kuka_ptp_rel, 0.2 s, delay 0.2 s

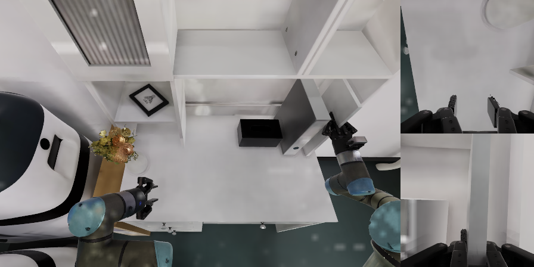R joints 65 -45 100 -240 -65 181, 792 -396 279, 100 1 7, 1 -100 3, 16. L joints 87 -98 128 -146 -106 88, 481 346 213, 40 -28 -87, 91 0 42, 45. Camera 303 175 951, 51 0 -86, 0 -100 0

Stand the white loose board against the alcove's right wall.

R: PTP_REL {A1 0.00, A2 0.23, A3 -0.01, A4 -0.23, A5 0.00, A6 0.00}
R: GRIP(0.0)
L: GRIP(44.6)
